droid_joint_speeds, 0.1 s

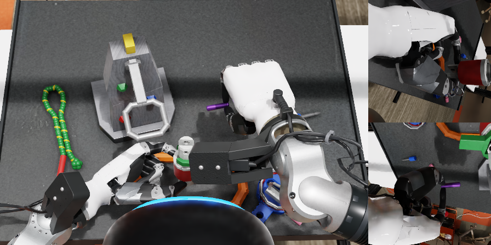R joints -46 -52 50 -33 -33 57 32, 353 -72 162, 23 25 -94, 95 16 28, 6, tips 5 90 179, -5 114 176, -14 82 116, -32 84 115, -51 89 116. L joints -15 41 -40 13 -38 -18 -19, 258 -8 117, -9 -99 10, -97 11 21, 28, tips -3 -78 183, -12 -123 179, -21 -81 116, -38 -83 114, -56 -87 113. Camera 2 17 861, 42 -3 -91, -1 -100 3

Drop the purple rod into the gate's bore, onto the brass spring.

[-0.22, -0.40, -0.01, -0.32, -0.05, -0.44, 0.13, 1.00, 0.000, 0.000, 0.000, 0.000, 0.000, 0.000, 0.000, 0.000, 0.000, 0.000, 0.000, 0.000, 0.000, 0.000, 0.000, -0.03, -0.03, -0.03, 0.05, 0.02, 0.00, -0.06, 1.00, 0.000, 0.000, 0.000, 0.000, 0.000, 0.000, 0.000, 0.000, 0.000, 0.000, 0.000, 0.000, 0.000, 0.000, 0.000]
